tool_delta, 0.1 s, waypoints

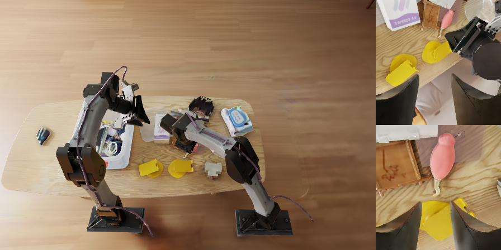R -5 891 425, 18 94 29, 87 -1 -50, 37. L -184 732 475, 61 77 21, 79 -60 -10, 43. Camera 961, 0 85 53, 100 0 0

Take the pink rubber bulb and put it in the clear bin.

R491507528497499504496 L500500499500500500499
